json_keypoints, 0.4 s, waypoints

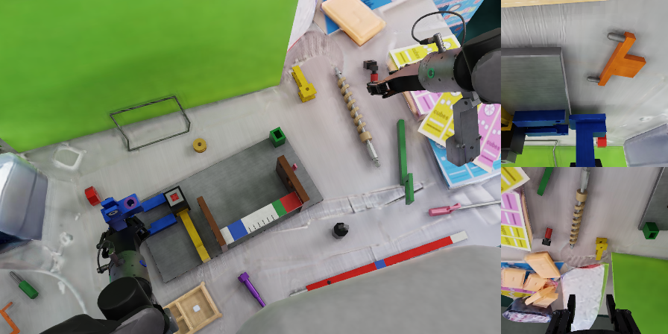R 422 -284 245, 50 8 -86, -16 99 0, 38. L 370 235 87, 71 11 -70, -15 99 0, 24. Camera 117 64 928, 32 -11 -94, -32 -95 0
{"right": {"points": [361.3, -294.0, 347.7, 426.5, -313.0, 244.5, 417.2, -255.6, 244.5]}, "left": {"points": [285.1, 221.7, 170.8, 366.6, 256.8, 87.1, 373.4, 213.4, 87.0]}}

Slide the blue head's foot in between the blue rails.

{"right": {"points": [360.9, -294.2, 347.6, 426.1, -313.1, 244.5, 416.7, -255.7, 244.5]}, "left": {"points": [286.8, 213.7, 171.5, 370.1, 236.1, 87.4, 373.2, 216.4, 87.6]}}
